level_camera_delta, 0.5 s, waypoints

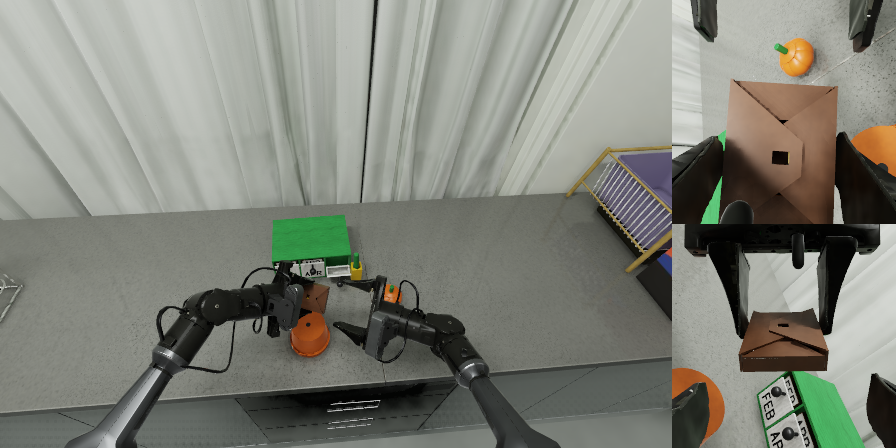R 14 640 344, -92 11 36, 18 -70 69, 84. L -62 640 361, 70 58 41, -19 71 -68, 57. Camera 854, 0 75 66, 100 0 0

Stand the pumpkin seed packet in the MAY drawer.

R470503509501500501502 L500500500500500500493
